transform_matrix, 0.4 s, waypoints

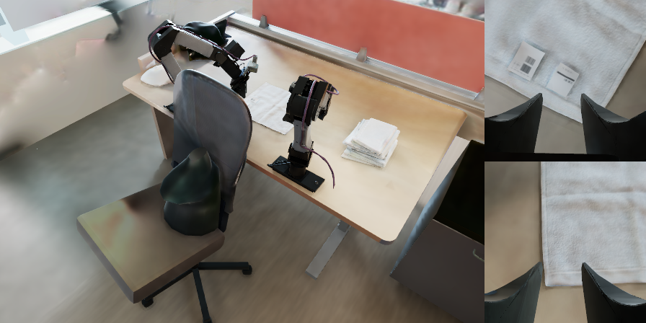R 197 -127 88, 3 91 -42, 100 -4 -1, 40. L 230 138 77, 31 -61 -73, -86 -51 6, 40. Camera -783 -674 965, 53 44 -73, 63 -78 -1
right matrix: 0.028 0.999 0.031 0.197 0.423 -0.040 0.905 -0.127 0.906 -0.012 -0.423 0.088; gripper: 0.040
left matrix: 0.408 -0.859 0.310 0.230 -0.606 -0.509 -0.612 0.138 0.683 0.062 -0.728 0.077; gripper: 0.040

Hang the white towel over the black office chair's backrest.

right matrix: -0.001 1.000 -0.028 0.171 0.354 0.027 0.935 -0.103 0.935 -0.009 -0.354 0.063
left matrix: 0.032 -0.999 0.012 0.162 -0.520 -0.027 -0.853 0.114 0.853 0.022 -0.521 0.069
